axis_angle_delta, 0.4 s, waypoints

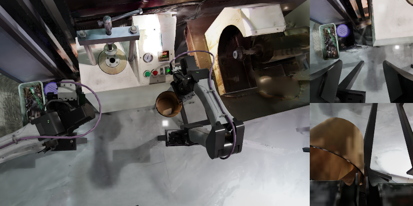R 166 -260 71, -5 15 -99, 35 -92 -16, 7. L 160 207 132, 74 11 -66, 4 -99 -12, 75. Camera 1 -7 1027, 16 -14 -98, -4 -99 14

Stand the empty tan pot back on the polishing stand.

right position: -2.6 -12.9 1.0; rotation: 0.01 0.01 -1.00 25.8; gripper: 0.0
left position: 2.7 3.8 -0.5; rotation: 0.39 -0.01 0.92 8.3; gripper: 7.8
